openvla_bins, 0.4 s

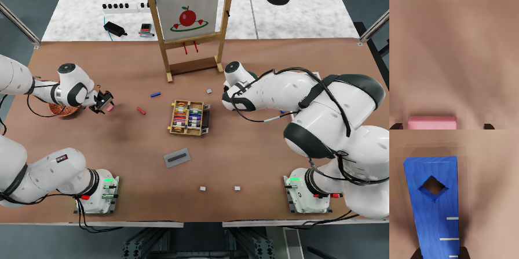R 316 -159 1030, 43 32 84, -3 -93 37, 30. L -531 -130 1029, 1 37 93, -58 76 -30, 70. Camera 928, -1 -36 -93

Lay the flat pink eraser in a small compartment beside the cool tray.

129 136 128 128 128 128 0 128 128 128 128 128 128 200
